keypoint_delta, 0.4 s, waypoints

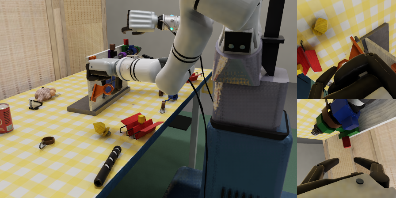R -82 126 1121, -52 51 69, -85 -20 -49, 29, tips -7 74 133, -6 126 140, -14 89 85, -32 88 81, -51 93 79. L -125 256 764, -6 88 47, -66 -38 64, 34, tips 13 68 134, 15 124 141, 20 86 84, 37 87 77, 55 94 72. Camera 391, 0 35 93, 100 0 0

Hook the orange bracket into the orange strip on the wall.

R500500500503501502496499498t500501500m500500500l500500500 L489479523558463537514441585t500500500l500500500
